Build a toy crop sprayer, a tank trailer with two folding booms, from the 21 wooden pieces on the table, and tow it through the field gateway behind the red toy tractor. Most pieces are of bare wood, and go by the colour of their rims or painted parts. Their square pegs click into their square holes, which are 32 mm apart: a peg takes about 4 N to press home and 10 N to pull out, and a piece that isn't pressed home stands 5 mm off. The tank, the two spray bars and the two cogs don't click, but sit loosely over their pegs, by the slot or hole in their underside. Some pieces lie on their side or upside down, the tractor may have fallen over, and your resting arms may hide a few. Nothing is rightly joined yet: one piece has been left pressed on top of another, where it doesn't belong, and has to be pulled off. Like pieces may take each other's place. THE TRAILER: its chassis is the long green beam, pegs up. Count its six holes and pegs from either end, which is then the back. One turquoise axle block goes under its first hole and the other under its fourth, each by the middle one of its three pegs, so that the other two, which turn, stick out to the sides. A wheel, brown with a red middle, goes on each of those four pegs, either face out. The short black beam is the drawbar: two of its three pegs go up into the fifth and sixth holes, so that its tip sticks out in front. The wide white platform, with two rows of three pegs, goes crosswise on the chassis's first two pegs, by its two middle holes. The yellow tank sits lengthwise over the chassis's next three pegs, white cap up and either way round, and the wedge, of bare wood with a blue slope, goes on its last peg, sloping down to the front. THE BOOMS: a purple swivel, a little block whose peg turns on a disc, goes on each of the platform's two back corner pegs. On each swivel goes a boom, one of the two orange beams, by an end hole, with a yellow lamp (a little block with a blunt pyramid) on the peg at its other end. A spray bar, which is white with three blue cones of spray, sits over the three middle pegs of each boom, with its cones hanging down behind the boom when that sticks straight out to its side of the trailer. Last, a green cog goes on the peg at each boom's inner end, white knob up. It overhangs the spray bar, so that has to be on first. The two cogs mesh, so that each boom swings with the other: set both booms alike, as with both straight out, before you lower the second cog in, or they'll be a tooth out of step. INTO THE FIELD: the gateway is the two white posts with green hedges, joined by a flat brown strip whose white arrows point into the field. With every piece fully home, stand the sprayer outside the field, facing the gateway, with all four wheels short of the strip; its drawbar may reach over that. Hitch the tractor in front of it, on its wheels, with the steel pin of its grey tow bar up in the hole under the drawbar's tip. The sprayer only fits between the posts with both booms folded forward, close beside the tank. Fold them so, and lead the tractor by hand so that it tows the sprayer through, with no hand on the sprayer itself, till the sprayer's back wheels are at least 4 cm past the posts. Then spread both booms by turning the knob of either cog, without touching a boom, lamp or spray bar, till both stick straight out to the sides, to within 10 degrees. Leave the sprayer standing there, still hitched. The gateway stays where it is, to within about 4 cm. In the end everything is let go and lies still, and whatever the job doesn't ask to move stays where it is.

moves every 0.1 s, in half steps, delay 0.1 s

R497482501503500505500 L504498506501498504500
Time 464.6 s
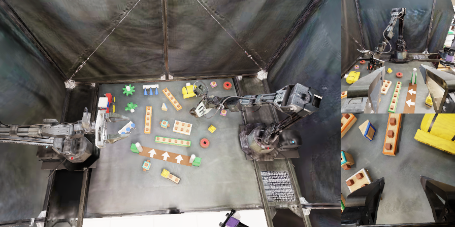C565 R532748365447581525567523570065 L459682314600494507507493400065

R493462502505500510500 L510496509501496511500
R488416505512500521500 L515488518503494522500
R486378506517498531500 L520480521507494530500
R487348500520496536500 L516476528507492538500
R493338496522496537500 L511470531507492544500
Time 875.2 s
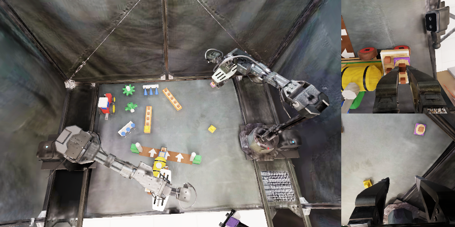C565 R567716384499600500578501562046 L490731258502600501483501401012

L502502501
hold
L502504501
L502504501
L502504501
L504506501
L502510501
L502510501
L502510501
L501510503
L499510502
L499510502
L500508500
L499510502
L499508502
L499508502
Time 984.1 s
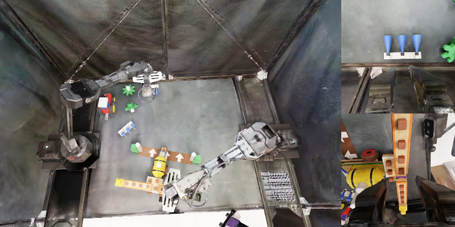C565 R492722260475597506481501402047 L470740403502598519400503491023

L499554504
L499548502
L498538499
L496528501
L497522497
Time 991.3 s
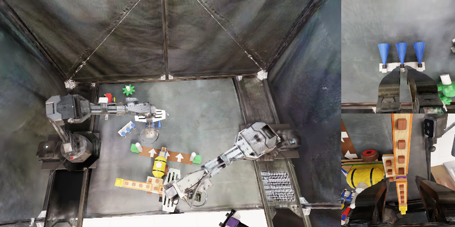C565 R492722260475597506481501402047 L475747351501598518400502492007

L496510501
L497506501
L498504499
hold
hold
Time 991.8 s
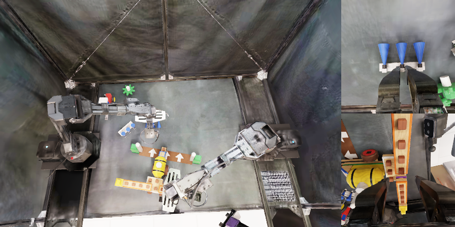C565 R492722260475597506481501402047 L475749351500599517400501492007

hold
L502500501500500500516
L499500502500500500516
L500500500500500500513
hold
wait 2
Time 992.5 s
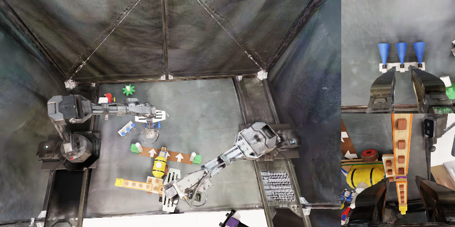C565 R492722260475597506481501402047 L475749351499599517400501492022

hold
L501488498
L504472495
L501450496496498501500
L503430497491498501500
L501442509467492506500
L494462525444486511500
L494476538429486506500
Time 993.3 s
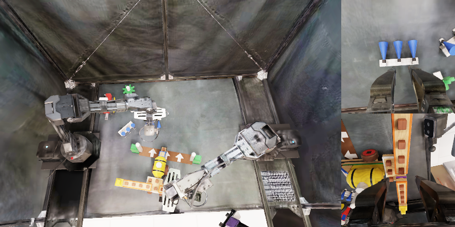C565 R492722260475597506481501402047 L473741350494600504401494491022

L500476538421490497500
L512466535425496484500
L516458535430498475500
L515464524449500475500
L513478513464500480500
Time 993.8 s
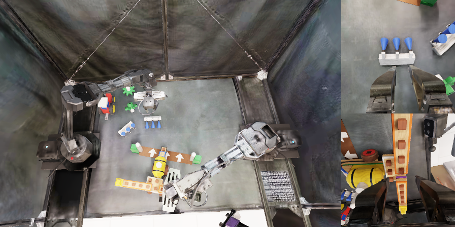C565 R492722260475597506481501402047 L472737358499588453401493490022

L513494498483502486500
L511504487492502491500
L507502492
L502500492
L502496494
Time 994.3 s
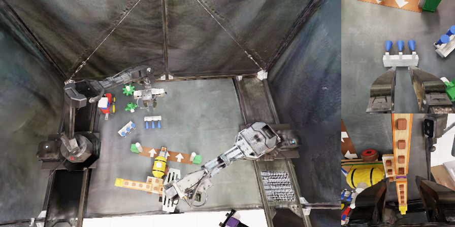C565 R492722260475597506481501402047 L474737359504583444400499490022

L502496494
L504494495
L504496495
L504496495
L501496496
L499498496
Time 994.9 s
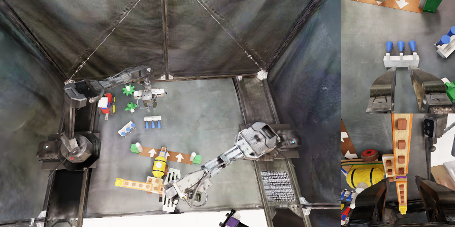C565 R492722260475597506481501402047 L474737358505582443400500491022

L501496498
L501496498
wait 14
L501508496
L501520490
L501536477
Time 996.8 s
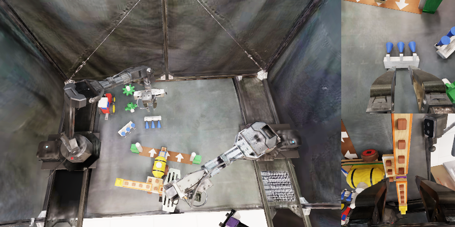C565 R492722260475597506481501402047 L474738358505582443400500491022

L502546467
L502544469
L503540472
L500534479
L500530481
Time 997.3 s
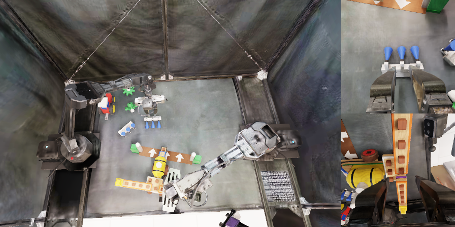C565 R492722260475597506481501402047 L475745352505582444400501491022

L498524487
L498514493
L497512497
L497510497
L497510497
L499510497
L497510495
L499510497
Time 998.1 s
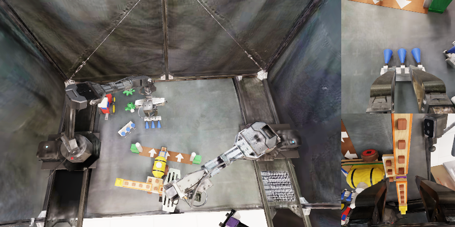C565 R492722260475597506481501402047 L475747351506582444400501491022

L499506497
L499504497
hold
hold
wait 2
L499500502500500500478
